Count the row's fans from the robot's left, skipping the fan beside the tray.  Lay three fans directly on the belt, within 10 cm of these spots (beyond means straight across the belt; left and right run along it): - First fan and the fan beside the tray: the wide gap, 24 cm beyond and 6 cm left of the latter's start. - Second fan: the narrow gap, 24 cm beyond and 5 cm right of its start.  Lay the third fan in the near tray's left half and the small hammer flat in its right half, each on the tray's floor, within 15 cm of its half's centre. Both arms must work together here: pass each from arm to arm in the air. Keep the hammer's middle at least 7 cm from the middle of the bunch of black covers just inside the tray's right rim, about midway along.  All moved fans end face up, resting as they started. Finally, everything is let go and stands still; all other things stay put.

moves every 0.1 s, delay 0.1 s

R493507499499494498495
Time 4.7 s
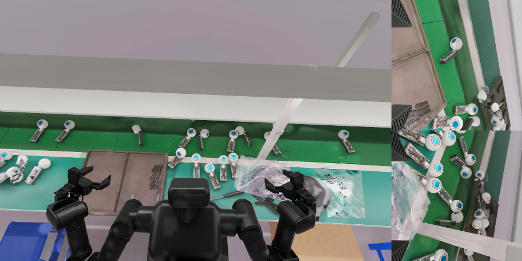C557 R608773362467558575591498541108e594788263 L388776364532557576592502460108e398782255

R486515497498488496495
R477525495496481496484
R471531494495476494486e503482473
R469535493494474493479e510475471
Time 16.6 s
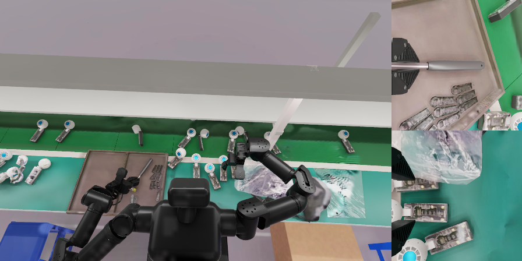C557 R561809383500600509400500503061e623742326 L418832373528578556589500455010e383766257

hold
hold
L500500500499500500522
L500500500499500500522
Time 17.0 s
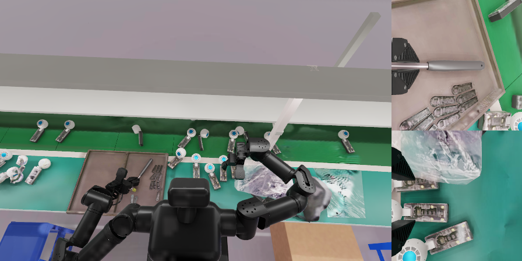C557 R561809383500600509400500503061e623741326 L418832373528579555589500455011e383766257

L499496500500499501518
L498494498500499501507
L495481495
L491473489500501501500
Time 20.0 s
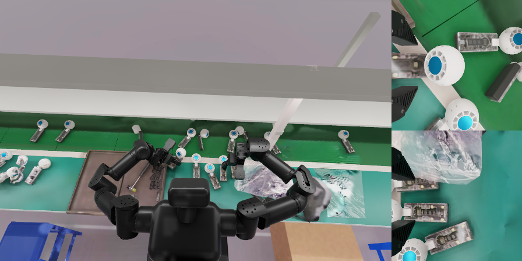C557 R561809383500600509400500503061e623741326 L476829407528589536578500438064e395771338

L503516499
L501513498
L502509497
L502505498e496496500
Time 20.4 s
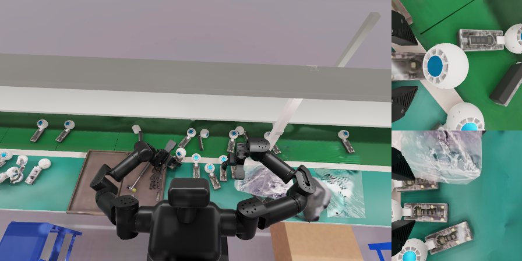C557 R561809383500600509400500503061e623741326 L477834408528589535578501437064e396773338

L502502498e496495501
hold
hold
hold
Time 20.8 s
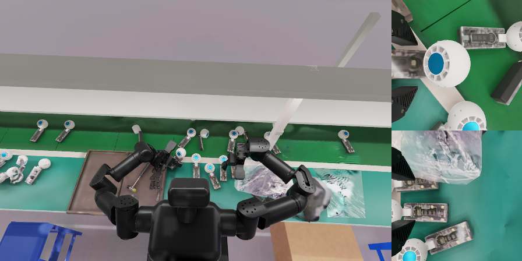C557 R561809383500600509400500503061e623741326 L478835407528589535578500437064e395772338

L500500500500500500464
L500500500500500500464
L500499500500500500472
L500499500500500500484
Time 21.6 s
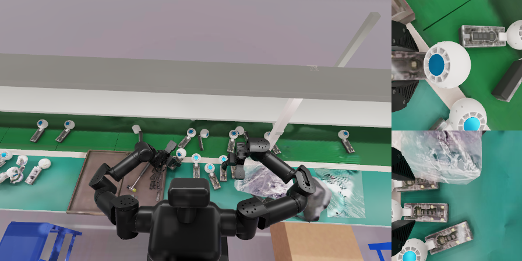C557 R561809383500600509400500503061e623741326 L478831405528590534578500437044e395770339

L502466505e497484509
L503473505e496484508
L500488502
L501496500
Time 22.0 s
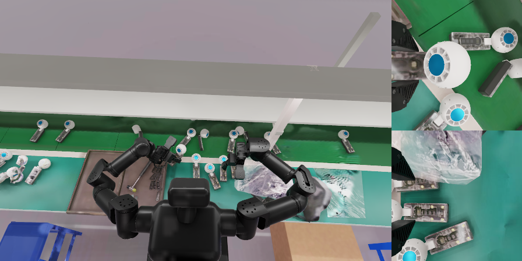C557 R561809383500600509400500503061e623741326 L478821407528589535578500437044e394766342

hold
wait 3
L500500514500496500490
L499500528500491500490
L499500545500486499490
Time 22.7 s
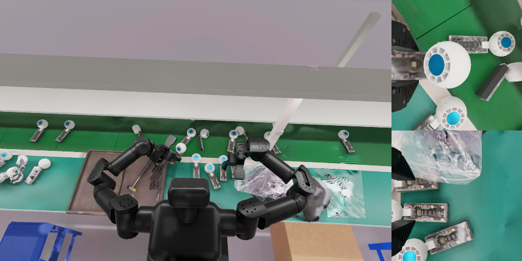C557 R561809383500600509400500503061e623741326 L478820410526589537580501440044e396765344

L499500555500483499490
L497501562500481500490
L497502562499481500490
L497506562499480500490
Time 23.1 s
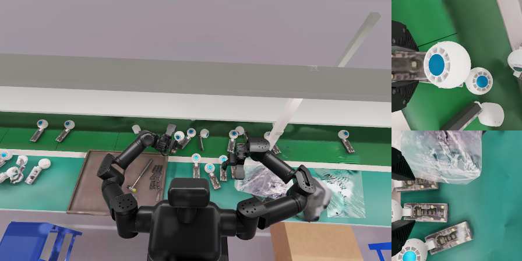C557 R561809383500600509400500503061e623741326 L476821433517589542592500462044e406765352

L497509561500480500490
L497517554500482500490
L497521550499484500490e550489517
L497524535499489500490
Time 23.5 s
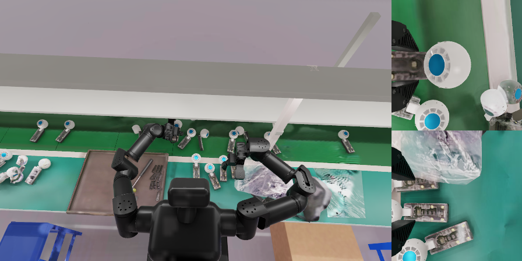C557 R561809383500600509400500503061e623741326 L474827460503589546600502490044e424761361

L500522523499492498490
L496520513499496500490
L499517503
L499510501
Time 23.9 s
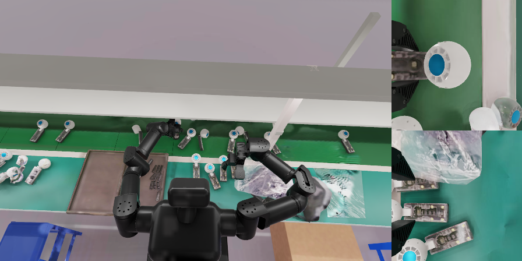C557 R561809383500600509400500503061e623741326 L474834466502589545600500497044e436758364

L501506500
L502503500
hold
hold
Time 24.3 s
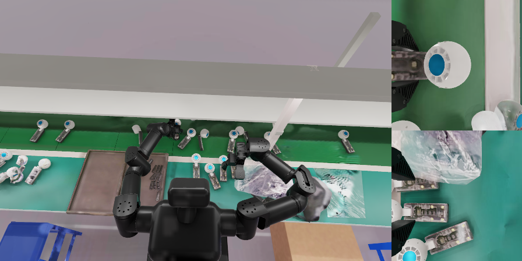C557 R561809383500600509400500503061e623741326 L473837466501589545600500497044e437758364

hold
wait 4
L500499500500500500522
L500499500500500500522
L500496499500500500518
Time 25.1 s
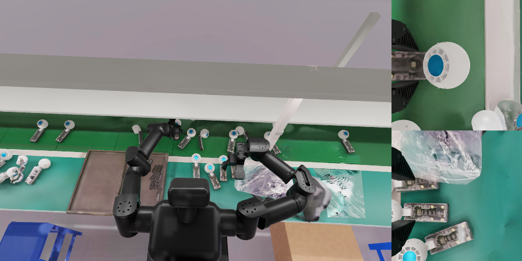C557 R561809383500600509400500503061e623741326 L474837466502589545600500497052e437758364

L500493498500500500508
L499483492
L498473486
L502464474502499499500
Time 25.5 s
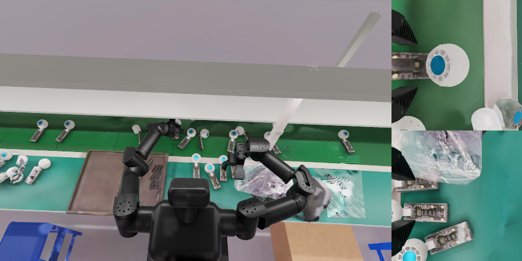C557 R561809383500600509400500503061e623741326 L473830463500589545600501497065e431761362

L505460463
L514468453502500498500
L519473451502500498500
L525486445502500498500
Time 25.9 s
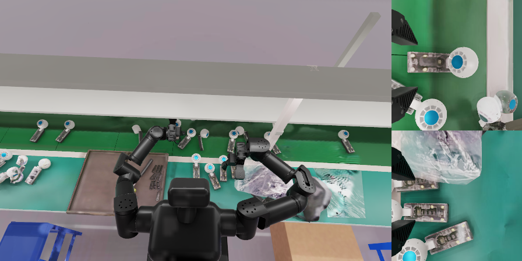C557 R561809383500600509400500503061e623741326 L477818448499588547600501499065e422769356

L525493444
L528500440501500499500
L527499441502499499500
L525502439503501502500
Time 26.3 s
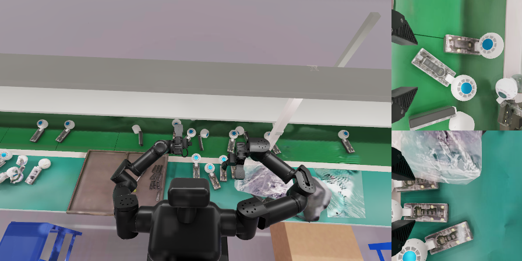C557 R561809383500600509400500503061e623741326 L489814425500587549600498502065e417775350

L526502438502502502500
L525502438502501502500e504440532
L523502439502501503500e525433536
L522507442502502503500
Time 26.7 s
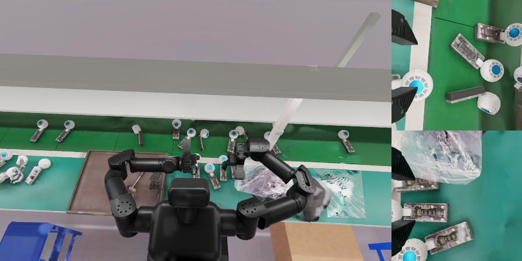C557 R561809383500600509400500503061e623741326 L503815398500586551600498504065e416755360

L520511446503501502500
L514514459e553469514
L508512472501502503500
L502507488
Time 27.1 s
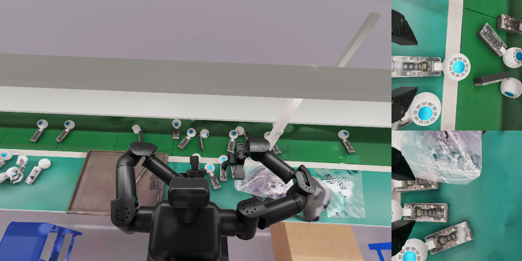C557 R561809383500600509400500503061e623741326 L510818382499585553600499504065e432741368

L500503495e508496501
L498501499e504495501
hold
L499501498
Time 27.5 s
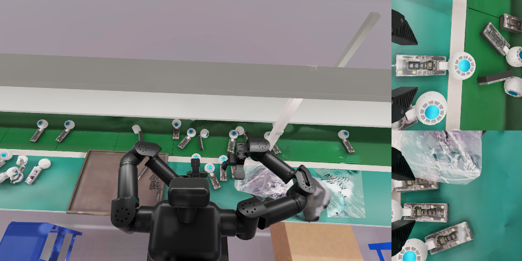C557 R561809383500600509400500503061e623741326 L510819380498585553600500504066e436739368

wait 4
L500506505
L500510511
L498516518
L497520522e499499500
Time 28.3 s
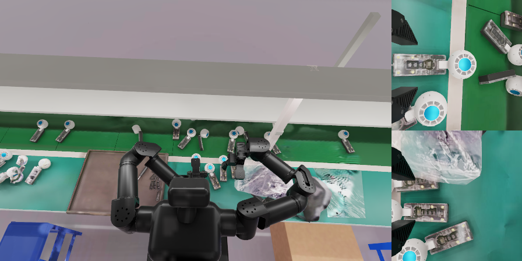C557 R561809383500600509400500503061e623741326 L511822383499585553600500502066e436740368

L497522519e502501500
L498518515
L499518507
L499517503
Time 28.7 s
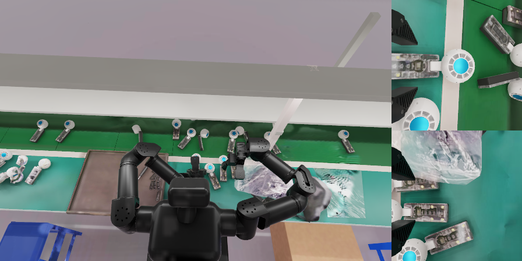C557 R561809383500600509400500503061e623741326 L510830389498585553600500503066e436741368

L500512501
L499508502
L500504502
L500502502
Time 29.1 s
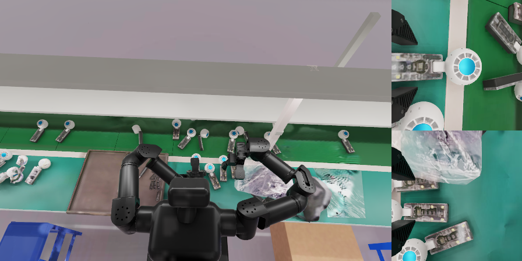C557 R561809383500600509400500503061e623741326 L510835389498585553600500503066e437744368

hold
hold
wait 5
L500499500500500500461
L500499500500500500461
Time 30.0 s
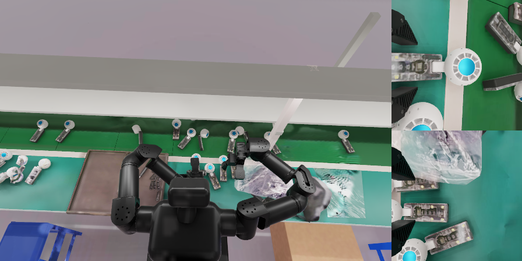C557 R561809383500600509400500503061e623741326 L510835389498585553600500503061e437744368

L500499500500500500470
L500499500500500500484
L500493500500500500484
L499487500500500500484
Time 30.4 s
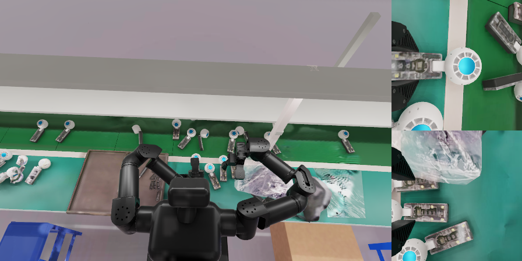C557 R561809383500600509400500503061e623741326 L510835389498585553600500503043e437744368

L500474501
L501463501
L503465502
L503473502
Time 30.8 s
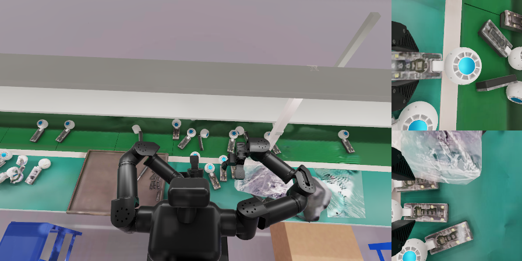C557 R561809383500600509400500503061e623741326 L508826389497585553600501503043e434739368

L503485501
L503492502
L502496501
L503496501
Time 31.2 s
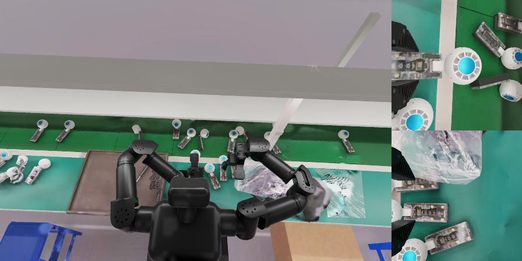C557 R561809383500600509400500503061e623741326 L508822389498585553600501503043e433736368

L503496501
L503496501
L502497501
hold
hold
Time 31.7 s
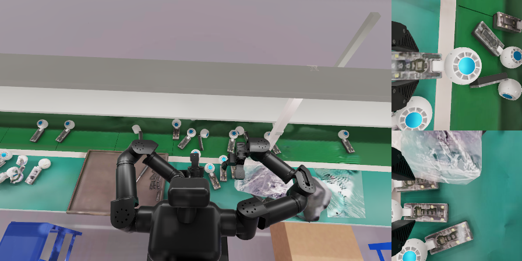C557 R561809383500600509400500503061e623741326 L509821389498585553600500503043e432735368

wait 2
L491498510500501500490
L482495521
L470493536501502500490
L463494543500503500490
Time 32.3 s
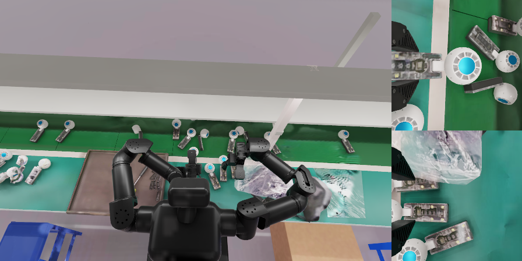C557 R561809383500600509400500503061e623741326 L503819396501585553600499500043e423732366

L455498549500501501490
L454501550501501501490
L453502550501502501490
L452502551500502501490e467498484
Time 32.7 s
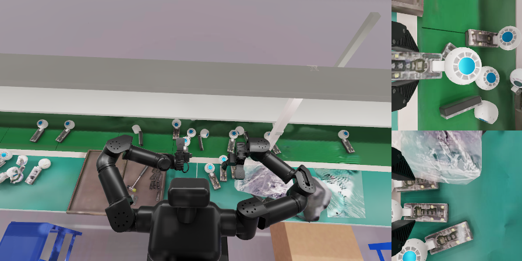C557 R561809383500600509400500503061e623741326 L486818415504585553600499495043e408726361

L452502551e472503486
L455501552501501500490
L459506550
L454512550501501501490
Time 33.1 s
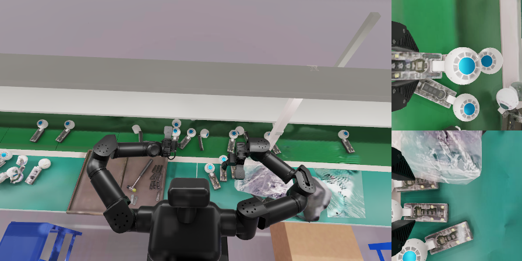C557 R561809383500600509400500503061e623741326 L470819433505585553600499491043e400725356

L456523543499502501490e499515501
L458529540e504521503
L471530529500500500490
L482528521
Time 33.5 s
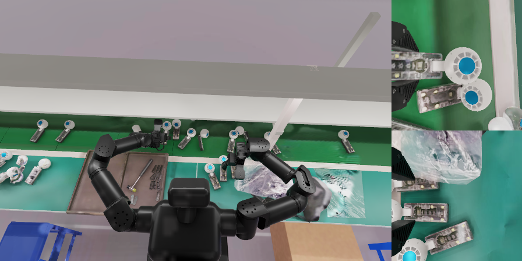C557 R561809383500600509400500503061e623741326 L453828451507584553599499488043e400730357

L490525509
L492523502
L497516500
L498511499
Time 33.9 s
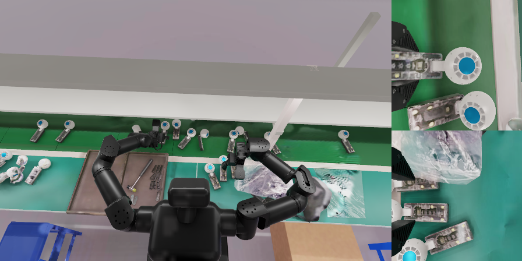C557 R561809383500600509400500503061e623741326 L451835453507584553599499488043e402734358

L497506499
L497504499
L498504499
L498504499
L498504499
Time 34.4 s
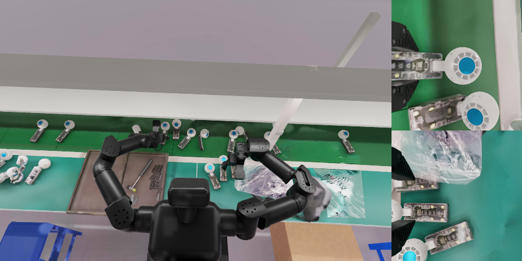C557 R561809383500600509400500503061e623741326 L451836453507584553599499488043e403735359

L499503499
hold
hold
hold
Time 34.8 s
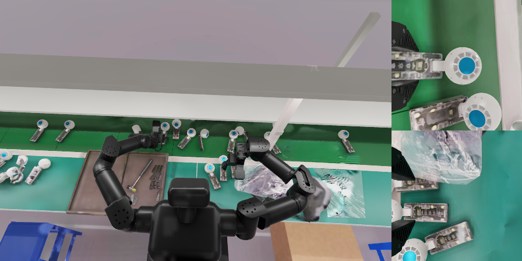C557 R561809383500600509400500503061e623742327 L450837453507585553599500488043e403735359

hold
R496507508497500500500 L500500500500500500522
R492514517495500500500 L500500500500500500522
R485521525493500501500 L499498499499500500518
R483524530491500501500 L499496499499500500507
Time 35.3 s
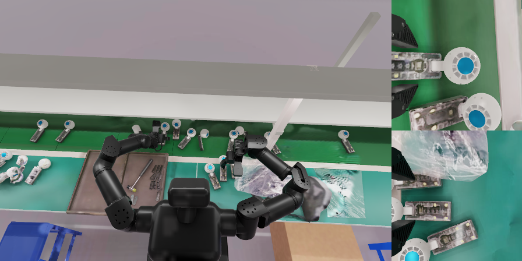C557 R559814389500600503400500503061e617745334 L450837453507585553599500488062e402734358

R485521525492500501500 L499486496
R489515519495501500500e478497526 L498479491
R495508510e490490514 L498471483
R500501504 L499466476
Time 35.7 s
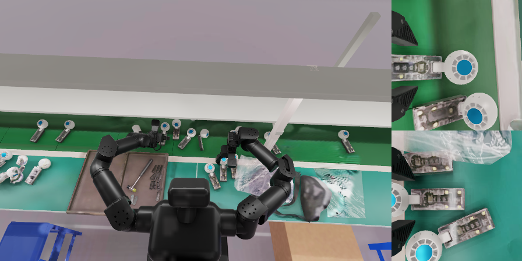C557 R554821396500600495400500504061e609748344 L449831450506585552599500489063e399732357

L501470478
L503476482e480497485
Re500493502 L503487490e488502491
Re500493502 L504494498
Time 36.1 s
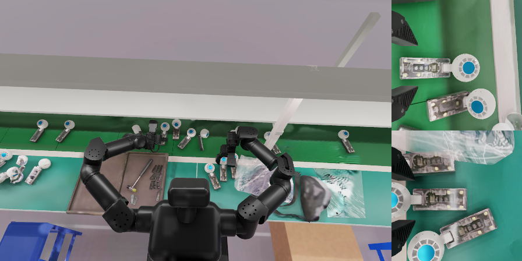C557 R554821397500600495400500503061e608746345 L448822442506585552599500489063e392728351

R502499501 L503498500
L502498500
L502497500
L502497500
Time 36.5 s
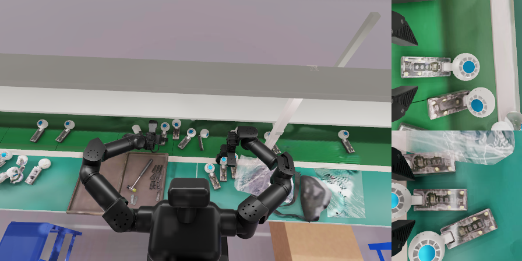C557 R554821397500600495400501504061e608745345 L448821442506585552599500489063e391728350

L501498500
hold
hold
hold
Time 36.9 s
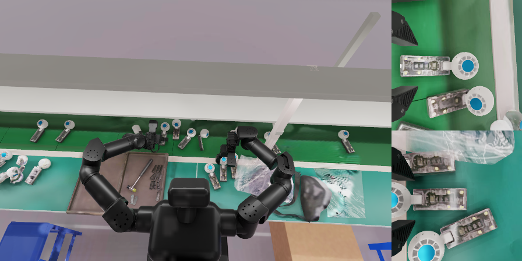C557 R554821397500600495400500504061e608745345 L449821442507585552599500488063e391728350

R499508498
R499517497
R500525495
R499528494
R499526495
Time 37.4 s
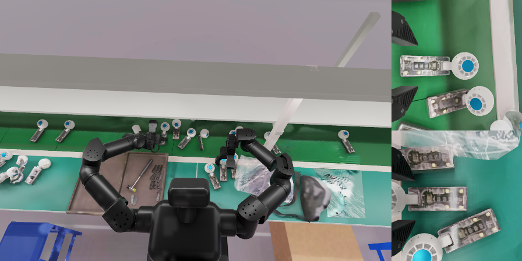C557 R554827396500600496400500504061e608747345 L449821442507585552599500488063e391728350

R500522497
R500516498
R500512498
R500506499
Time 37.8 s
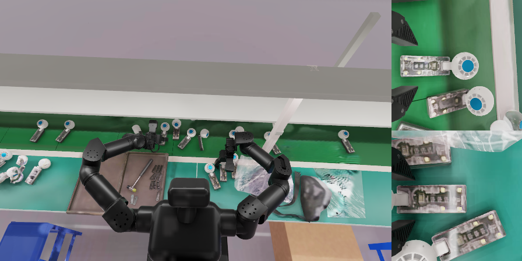C557 R554835395500600495400500504061e607750345 L449821442507585552599500488063e391728350

R500502499
hold
hold
R499501499500500500465 L504497486502504499500
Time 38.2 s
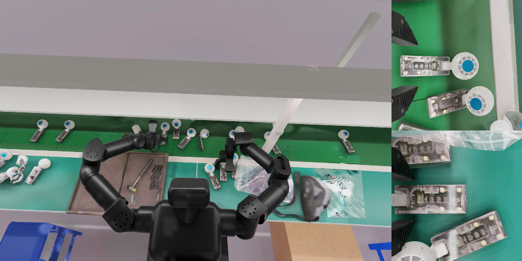C557 R554836395500600495400500504061e606750345 L449821442507585552599500488063e390728349

R499501499500500500465 L508493472505507498500
R500500500500500500474 L513490455506511496500
R500499500500500500484 L515490442507514496500
R500493500500500500484 L516489435507516496500e464517452
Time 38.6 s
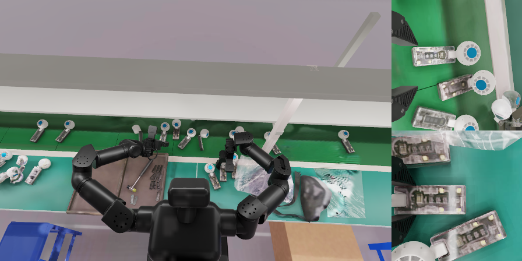C557 R554836395500600495400500504043e607750345 L453816430516579559597499476063e381730340

R499488500500500500484 L519489433507516495500e468520449
R499477502 L520485435507516494500
R498469502 L521485435507516494500
R489465503501504501490 L519487435507516495500
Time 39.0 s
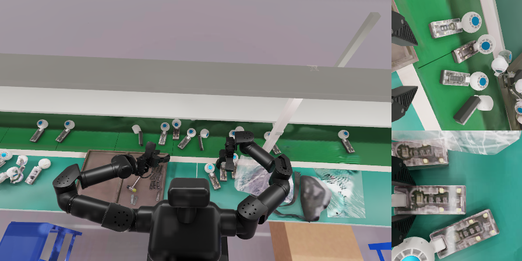C557 R553830394500600494400501504043e607748345 L460809405534570563589498454063e370736318

R481466503501508501490 L518490432506516495500
R464474501501513500490 L517491436506515495505
R450482500501518500490 L517492439505514495505
R438491497500518501490 L516498456503510496500e499495471
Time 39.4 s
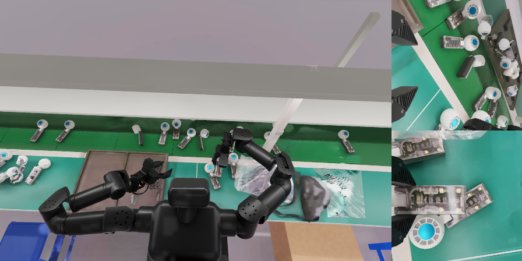C557 R543819395500600495402501521043e607746346 L468803380553559561575501434065e365739296

R436497496500519501490 L515502473501506497500e499492495
R435501495500520501490 L514507491500504499500
R435503495500520501490e463507524 L513510503
R437504495500519500490e457505524 L511512508
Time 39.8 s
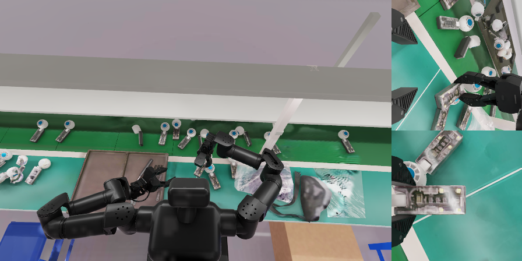C557 R517818393497600495414500550043e596750353 L474803373559555559570501429068e365739292

R441503496500518499490 L510514506
R454502497500513500490 L508511504
R467503497500509500490 L505510501
R485502499500505500490 L502507499
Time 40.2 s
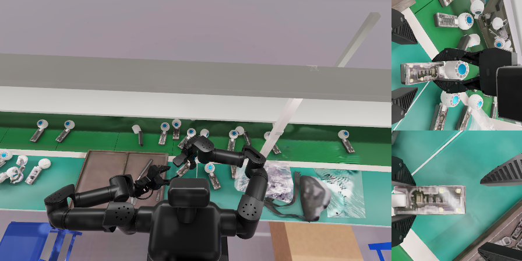C557 R496819391496600496428500569043e580752360 L477806376559555559570501428068e366740302

R495500499e497494503 L501505498
Re501493502 L500504498
R502499503 L500503498
L500503498
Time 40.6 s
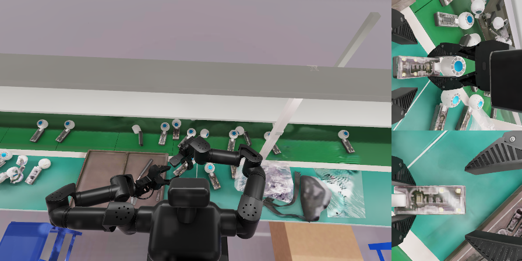C557 R493820391496600496429500571043e577752361 L478807376559555558570501428068e366740303

L500503498
L500503498
L500502499
hold
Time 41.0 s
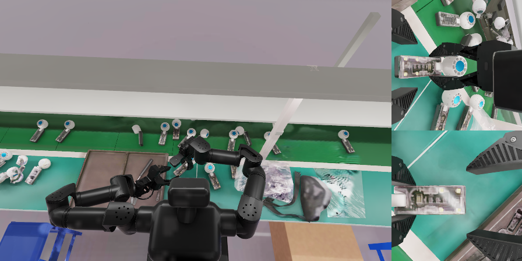C557 R493820391496600496429500571043e577752361 L478808376559556558570500428068e366740304

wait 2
L504506503
L508511506
L510517509
L512521511
